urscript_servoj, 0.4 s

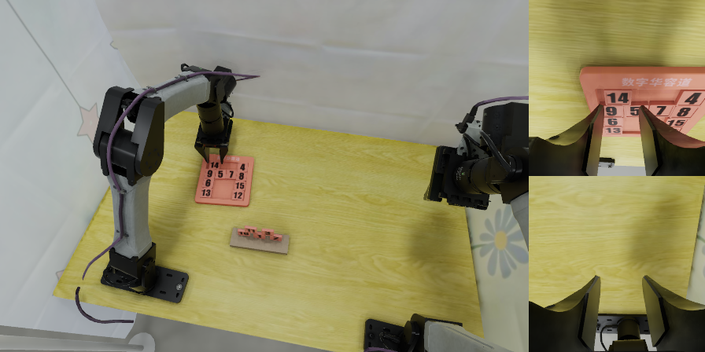R joints 5 73 77 -66 1 4, 264 -285 211, 46 3 -89, 2 -100 -2, 45. L joints -9 120 91 -62 0 -17, 351 244 36, -2 1 -100, 13 -99 -1, 36. Camera -86 -3 781, 48 11 -87, 23 -97 0
servoj([0.0930, 1.2745, 1.3383, -1.1545, 0.0124, 0.0749]) # right
rq_move(124) # right
servoj([-0.1590, 2.0970, 1.5956, -1.0891, -0.0001, -0.2926]) # left
rq_move(149) # left

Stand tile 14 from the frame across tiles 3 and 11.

rq_move(120) # right
servoj([-0.1572, 2.0982, 1.5665, -1.0522, -0.0032, -0.2883]) # left
rq_move(152) # left
